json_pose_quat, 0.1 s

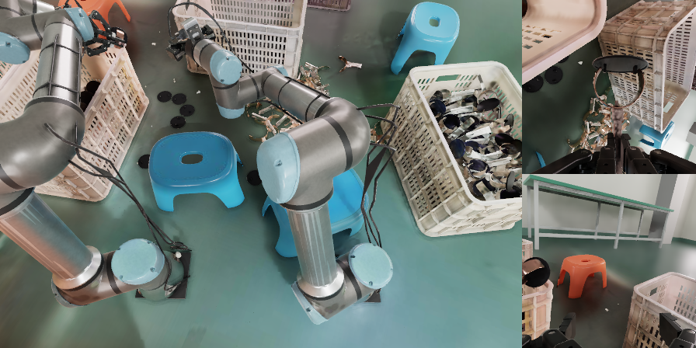R 664 242 391, 79 55 -29, 60 -79 14, 87. L 627 435 395, 34 -69 -64, 62 -34 71, 9. Camera -177 -20 1017, 48 1 -88, 2 -100 0
{"right": {"position": [0.664, 0.242, 0.391], "rotation": [0.138, -0.747, -0.294, -0.581], "gripper": 0.087}, "left": {"position": [0.627, 0.435, 0.395], "rotation": [0.426, 0.820, 0.383, 0.011], "gripper": 0.009}}

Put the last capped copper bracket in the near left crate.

{"right": {"position": [0.664, 0.242, 0.392], "rotation": [0.138, -0.747, -0.294, -0.580], "gripper": 0.088}, "left": {"position": [0.592, 0.538, 0.356], "rotation": [0.326, 0.887, 0.311, 0.103], "gripper": 0.000}}
